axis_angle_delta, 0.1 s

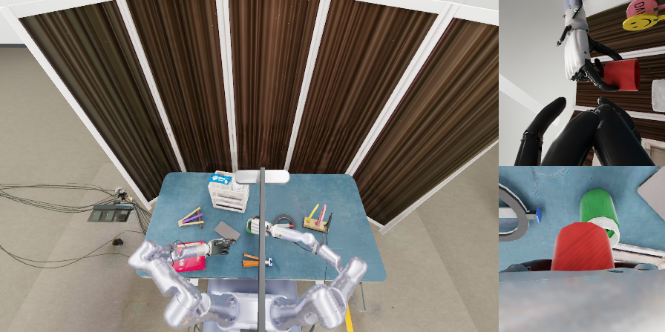R 414 -14 165, 49 5 -87, -8 100 1, 61, tips -17 89 126, -32 134 145, -31 74 86, -43 74 67, -58 71 57. L 310 115 152, 35 -80 49, 45 -32 -83, 34, tips 21 94 119, 45 119 143, 34 77 77, 47 83 63, 62 81 51. Camera -63 18 1289, 62 2 -79, 3 -100 0

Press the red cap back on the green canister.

right position: 0.9 1.0 -0.4; rotation: -0.07 -0.04 -1.00 1.5; gripper: 1.6; index: 0.0 0.0 0.0
left position: 0.0 0.0 0.0; rotation: 0.49 -0.34 -0.80 0.1; gripper: 3.8; thumb: 0.0 0.0 -0.1; index: 0.0 0.0 0.0
